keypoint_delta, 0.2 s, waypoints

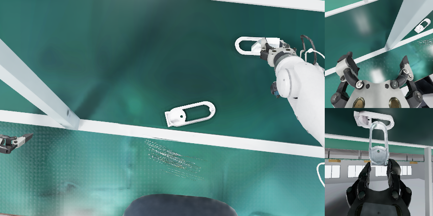R 333 1116 467, -5 71 70, -99 3 -10, 48. L -413 1061 213, 38 61 70, 88 -1 -47, 121. Camera 1312, 0 97 23, 100 0 0

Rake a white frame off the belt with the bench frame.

R500526531454502495539499503
